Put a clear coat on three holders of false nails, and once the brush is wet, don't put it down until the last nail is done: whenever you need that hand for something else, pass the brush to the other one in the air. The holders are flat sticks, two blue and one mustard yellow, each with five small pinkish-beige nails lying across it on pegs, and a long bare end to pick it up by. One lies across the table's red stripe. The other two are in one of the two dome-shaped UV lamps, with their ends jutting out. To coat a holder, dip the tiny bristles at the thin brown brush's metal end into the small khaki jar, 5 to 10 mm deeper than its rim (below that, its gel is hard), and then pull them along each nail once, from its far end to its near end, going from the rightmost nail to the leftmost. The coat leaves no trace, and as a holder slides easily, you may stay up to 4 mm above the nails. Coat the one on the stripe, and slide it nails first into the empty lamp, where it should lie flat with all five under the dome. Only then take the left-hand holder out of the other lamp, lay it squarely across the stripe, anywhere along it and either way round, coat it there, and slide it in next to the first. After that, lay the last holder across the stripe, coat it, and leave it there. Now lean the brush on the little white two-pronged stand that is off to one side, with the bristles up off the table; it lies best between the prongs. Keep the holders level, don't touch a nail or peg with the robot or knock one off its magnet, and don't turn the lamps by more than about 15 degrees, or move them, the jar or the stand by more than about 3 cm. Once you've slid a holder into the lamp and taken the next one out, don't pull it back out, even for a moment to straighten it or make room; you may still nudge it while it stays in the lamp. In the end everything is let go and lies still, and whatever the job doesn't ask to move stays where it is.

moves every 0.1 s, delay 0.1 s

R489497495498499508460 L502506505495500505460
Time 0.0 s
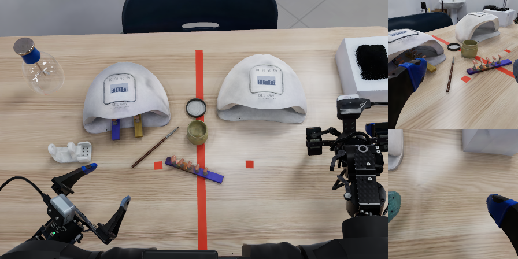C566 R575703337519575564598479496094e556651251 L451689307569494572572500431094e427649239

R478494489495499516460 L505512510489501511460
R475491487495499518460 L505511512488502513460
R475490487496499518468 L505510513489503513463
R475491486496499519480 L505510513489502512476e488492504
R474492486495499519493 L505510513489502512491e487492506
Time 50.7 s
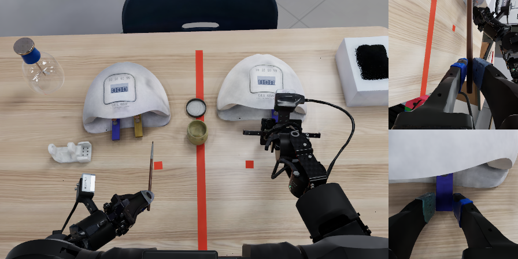C566 R541716346505579561600500492018e548651266 L472685297570540559541410513006e449647217

R500503508
R500501506500500500516
R499501502499501500516
R498500500500500500512
R498499501
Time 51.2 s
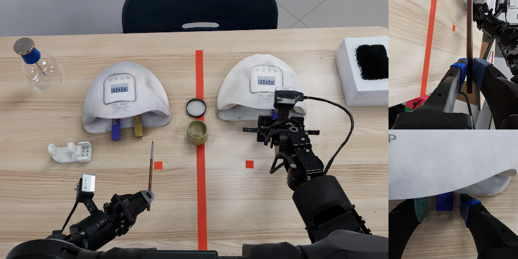C566 R541717348505579560600500492032e546651269 L472685297570540559541410513006e449647217

hold
hold
hold
R499495487
R498491473
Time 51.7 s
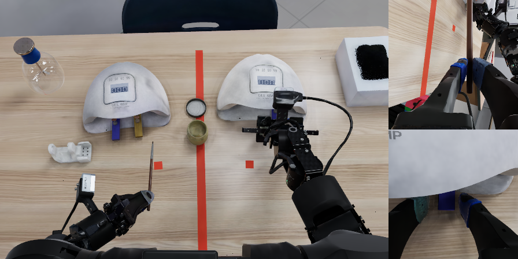C566 R540716347505579561600500492032e547651266 L472685297570540559541410513006e449647217

R493491467498499505500
R488488472497499510500
R483483481498499514500
R480482484497498517500
R479484483495498518500
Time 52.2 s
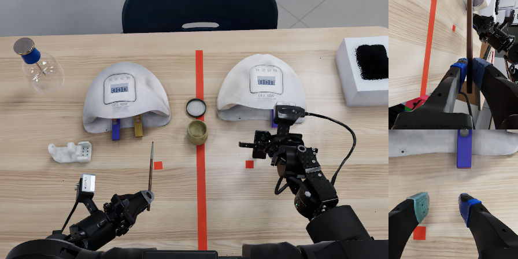C566 R534711334491582557599516493032e552652255 L472685297570540559541410513006e449647217

R480484484495498518500e500501485
R479484484496498518500e499501486
R478484484496499519500
R477484483495498519500
R480484484495498518500
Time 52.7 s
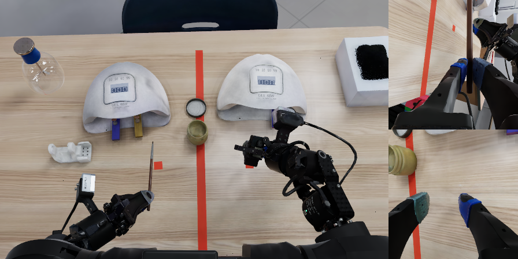C566 R521703325458578547586550494032e553652248 L472685297570540559541410513006e449647217

R480484483496498518500
R479485483496498518500
R480486483495498517500 L515502500
R480485485495498517500 L530503499
R487490490497499511500 L528500499
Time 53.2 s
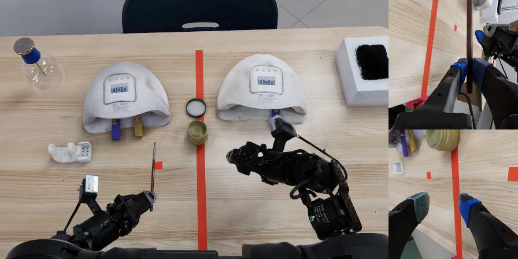C566 R511696317435566538568572491032e552652244 L475686297570541559542410513006e450647217

R488492491498499510500 L525500499
R486490489497499512500e485504492 L526503499500501500495e496498497
R487491489497499512500e482505492 L529501498e490498498
R493494495498500507500 L516502497
R495496496498501505500 L512502497
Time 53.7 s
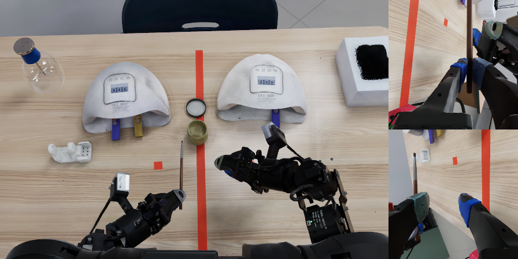C566 R504691312423554533554584489032e548654241 L487686298571540558541409512006e453647217

R494495495499500506500 L512502498
R493496494498500506500e485503495 L514501498e489499500
R495496496499500505500e483503496 L512501498e485499501
R496497497499500504500 L510502497
R498498496499500503500 L509502498
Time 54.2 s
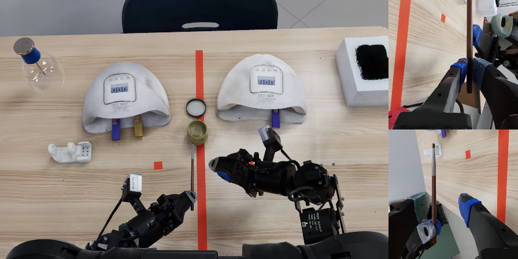C566 R500688310418547532545588487032e543655240 L493687297571540558541410512006e450647217

R497498496499500503500 L508502498
R497498496499500504500 L509501499e491501502
R497498497499500503500 L507501499e488501503
Re493501499 L504502498
Re493501499 L501501499
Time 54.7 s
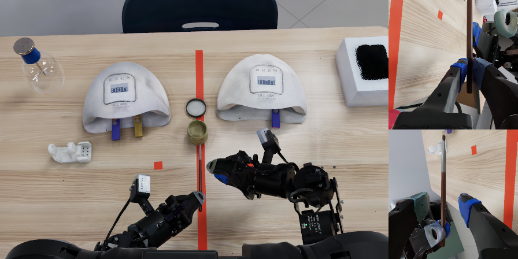C566 R499687308415543531541590486032e542655239 L496687297571540558542410512006e449647217

hold
R502501500
hold
hold
hold
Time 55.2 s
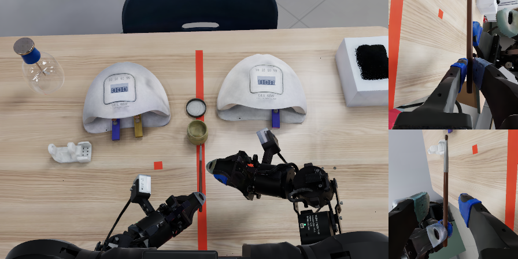C566 R499687308415543531541590486032e541655239 L496688297571541558542410512006e448647217

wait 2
R492504503
R485508506
R480509508
R480509509
R488505505499500500469
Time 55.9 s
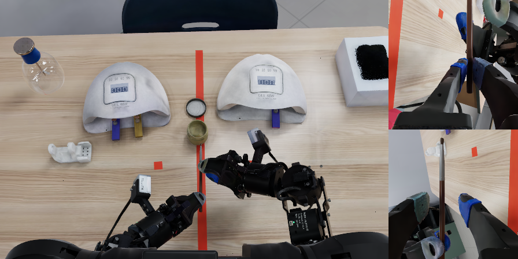C566 R493691311415544531541590485032e538656241 L496688297571541558542410512006e448647217

R495501503499500500469 Le494500501
R499500502500500500483 Le494500501
R500499502
hold
hold
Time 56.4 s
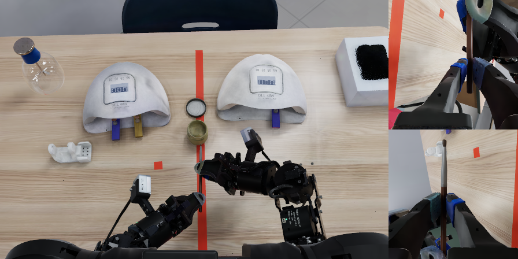C566 R492691311415543530541590485005e537656242 L496688297571541558542410513006e447647218

L501500500500500500523
L501500500500500500523
L501500500500500500516
hold
hold
hold
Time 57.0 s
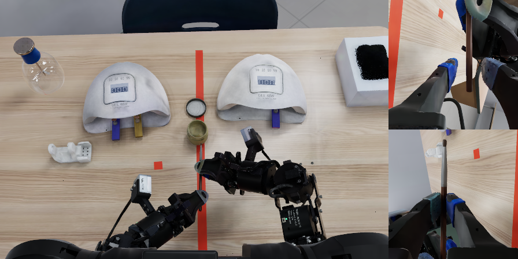C566 R492691311415543531541590485005e537656242 L497688297571541558542410512027e446647217

hold
L487495493500500501509
L475490486500500503509
L478493489500500503505
L480501505501500508500
L476508518502501514500
Re506500500 L481506517502500511500
